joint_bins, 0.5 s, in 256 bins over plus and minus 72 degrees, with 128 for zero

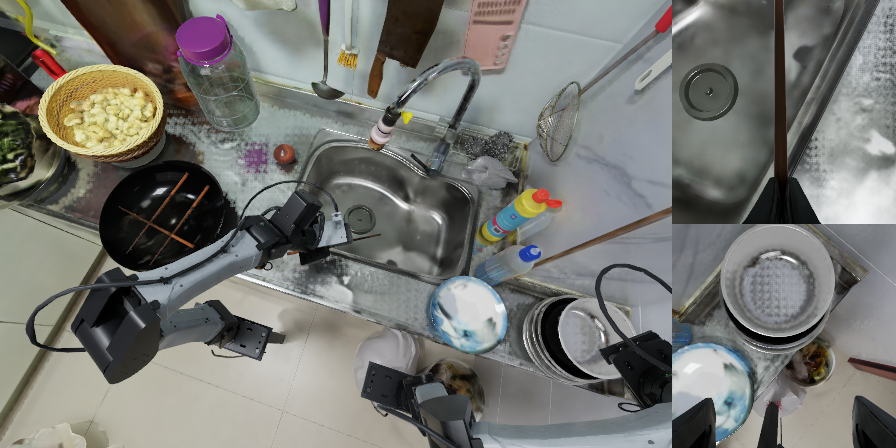R joints -61 80 105 -89 -5 -12, 146 -465 319, 29 -35 -89, -75 -67 2, 68. L joints -26 77 44 -25 17 32, 267 46 85, 31 -47 -82, -87 -48 -6, 6. Camera 48 -38 819, 35 11 -93, 30 -95 0

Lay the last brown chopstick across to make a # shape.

128 128 128 128 128 128 179 154 133 139 125 111 96 0
